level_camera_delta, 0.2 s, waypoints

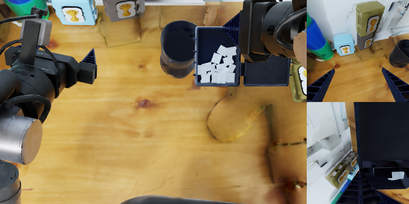R 151 695 347, -31 83 46, 0 48 -88, 3. L -171 705 311, 21 59 78, 97 -3 -24, 103. Camera 926, 0 96 27, 100 0 0

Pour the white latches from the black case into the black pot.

R479486517518498501497
